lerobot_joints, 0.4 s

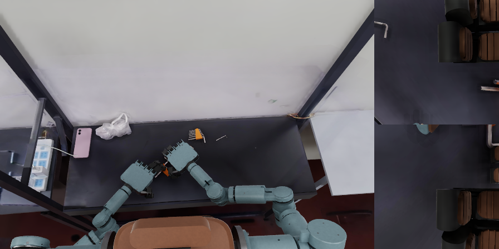R joints 137 -90 -12 70 -37 -45 -87, 405 -6 27, -15 -15 -98, -97 -19 18, 77, tips -75 -64 115, -95 -153 119, -71 -164 115, -14 -82 62, 6 -92 54. L joints -82 -74 -44 105 -140 16 -44, 324 109 22, -17 3 -98, 95 -26 -18, 118, tips -80 58 118, -106 189 104, -82 202 100, -12 82 61, 8 92 53. Camera -28 -20 1284, 45 -3 -89, -5 -100 1
{"right_j1.pos": 137.4, "right_j2.pos": -89.6, "right_j3.pos": -11.6, "right_j4.pos": 70.5, "right_j5.pos": -36.6, "right_j6.pos": -44.8, "right_j7.pos": -87.0, "right_grip.pos": 53, "right_thumb_x.pos": -75.5, "right_thumb_y.pos": -63.8, "right_thumb_z.pos": 115.2, "right_index_x.pos": -94.6, "right_index_y.pos": -153.1, "right_index_z.pos": 118.6, "right_middle_x.pos": -70.6, "right_middle_y.pos": -164.3, "right_middle_z.pos": 115.5, "right_ring_x.pos": -14.2, "right_ring_y.pos": -81.9, "right_ring_z.pos": 61.7, "right_little_x.pos": 5.5, "right_little_y.pos": -92.0, "right_little_z.pos": 53.5, "left_j1.pos": -81.9, "left_j2.pos": -73.7, "left_j3.pos": -44.0, "left_j4.pos": 104.7, "left_j5.pos": -140.2, "left_j6.pos": 15.8, "left_j7.pos": -44.3, "left_grip.pos": 80, "left_thumb_x.pos": -79.5, "left_thumb_y.pos": 57.9, "left_thumb_z.pos": 117.6, "left_index_x.pos": -106.1, "left_index_y.pos": 188.9, "left_index_z.pos": 104.4, "left_middle_x.pos": -81.9, "left_middle_y.pos": 202.3, "left_middle_z.pos": 99.5, "left_ring_x.pos": -12.1, "left_ring_y.pos": 82.4, "left_ring_z.pos": 60.9, "left_little_x.pos": 8.2, "left_little_y.pos": 91.8, "left_little_z.pos": 52.6}

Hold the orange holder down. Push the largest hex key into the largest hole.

{"right_j1.pos": 137.3, "right_j2.pos": -90.1, "right_j3.pos": -11.7, "right_j4.pos": 70.8, "right_j5.pos": -35.9, "right_j6.pos": -45.3, "right_j7.pos": -87.7, "right_grip.pos": 53, "right_thumb_x.pos": -74.8, "right_thumb_y.pos": -63.7, "right_thumb_z.pos": 115.1, "right_index_x.pos": -94.6, "right_index_y.pos": -153.0, "right_index_z.pos": 118.6, "right_middle_x.pos": -70.6, "right_middle_y.pos": -164.3, "right_middle_z.pos": 115.5, "right_ring_x.pos": -14.2, "right_ring_y.pos": -81.9, "right_ring_z.pos": 61.6, "right_little_x.pos": 5.5, "right_little_y.pos": -92.0, "right_little_z.pos": 53.6, "left_j1.pos": -81.9, "left_j2.pos": -73.7, "left_j3.pos": -44.0, "left_j4.pos": 104.7, "left_j5.pos": -140.2, "left_j6.pos": 15.8, "left_j7.pos": -44.3, "left_grip.pos": 79, "left_thumb_x.pos": -79.5, "left_thumb_y.pos": 58.0, "left_thumb_z.pos": 117.5, "left_index_x.pos": -106.0, "left_index_y.pos": 188.6, "left_index_z.pos": 104.6, "left_middle_x.pos": -81.7, "left_middle_y.pos": 201.8, "left_middle_z.pos": 99.8, "left_ring_x.pos": -12.1, "left_ring_y.pos": 82.5, "left_ring_z.pos": 61.0, "left_little_x.pos": 8.2, "left_little_y.pos": 91.9, "left_little_z.pos": 52.9}
